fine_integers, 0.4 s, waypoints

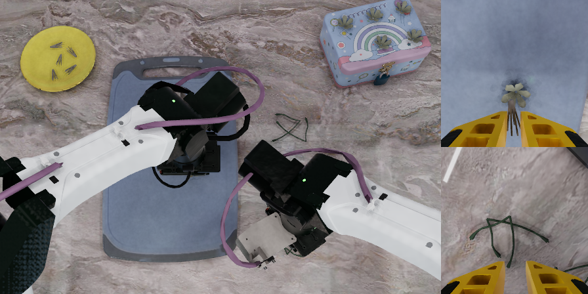R 174 -111 50, 2 0 -100, 82 58 2, 17. L 284 60 65, 16 1 -99, 1 -100 -1, 10. Camera -1 -10 871, 36 2 -93, 1 -100 -2
17399,-11070,4985,14386,27775,190,1650,28441,5964,6453,-31181,-166,-2438,987

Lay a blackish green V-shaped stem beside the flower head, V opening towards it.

17226,-11170,4945,14504,27828,144,1558,28151,5834,6418,-31287,156,-2630,570
